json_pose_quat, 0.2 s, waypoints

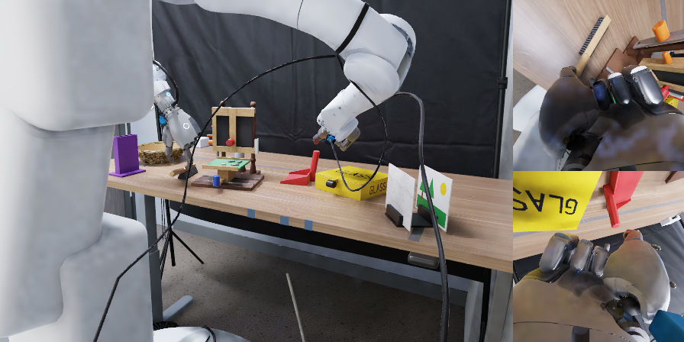R 626 -190 141, 38 64 -67, -88 48 -3, 40, tips -49 -141 237, -45 -188 236, -20 -146 137, 1 -147 132, 19 -153 122. L 398 214 68, 30 38 -87, 27 -91 -30, 42, tips -38 145 234, -36 195 235, -8 146 136, 12 148 131, 31 154 121. Camera -554 -615 336, 85 48 -23, 50 -87 1
{"right": {"position": [0.626, -0.190, 0.141], "rotation": [0.359, -0.472, 0.782, 0.195], "gripper": 0.040, "thumb": [-0.049, -0.141, 0.237], "index": [-0.045, -0.188, 0.236], "middle": [-0.020, -0.146, 0.137], "ring": [0.001, -0.147, 0.132], "little": [0.019, -0.153, 0.122]}, "left": {"position": [0.398, 0.214, 0.068], "rotation": [0.177, -0.962, -0.106, -0.177], "gripper": 0.042, "thumb": [-0.038, 0.145, 0.234], "index": [-0.036, 0.195, 0.235], "middle": [-0.008, 0.146, 0.136], "ring": [0.012, 0.148, 0.131], "little": [0.031, 0.154, 0.121]}}

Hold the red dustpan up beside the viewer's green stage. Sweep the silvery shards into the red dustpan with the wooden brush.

{"right": {"position": [0.625, -0.188, 0.128], "rotation": [0.370, -0.452, 0.786, 0.201], "gripper": 0.044}, "left": {"gripper": 0.044, "index": [-0.036, 0.194, 0.235]}}
